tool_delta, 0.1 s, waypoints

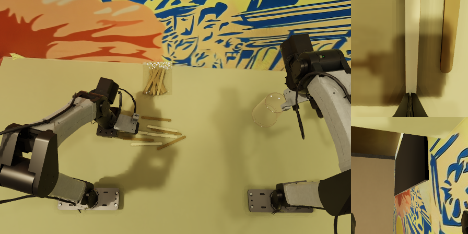R 405 632 282, 77 62 12, -16 1 99, 98. L -245 866 248, 4 100 -2, -11 -1 -99, 2. Camera 880, -3 95 32, 100 3 0

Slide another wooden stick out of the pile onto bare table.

R500500500500500500501 L488501496500495501499
